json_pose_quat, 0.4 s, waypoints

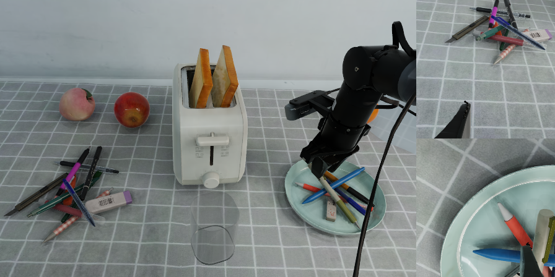R 451 -202 62, 6 4 -100, 51 -86 0, 24. L 167 280 122, 89 -9 -45, -5 -99 11, 100. Camera 16 29 525, 74 -3 -67, -1 -100 3
{"right": {"position": [0.451, -0.202, 0.062], "rotation": [0.011, -0.963, -0.266, -0.032], "gripper": 0.024}, "left": {"position": [0.167, 0.280, 0.122], "rotation": [0.060, 0.850, 0.007, 0.523], "gripper": 0.100}}

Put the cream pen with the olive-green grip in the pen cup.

{"right": {"position": [0.451, -0.201, 0.036], "rotation": [0.003, -0.962, -0.271, -0.023], "gripper": 0.025}}
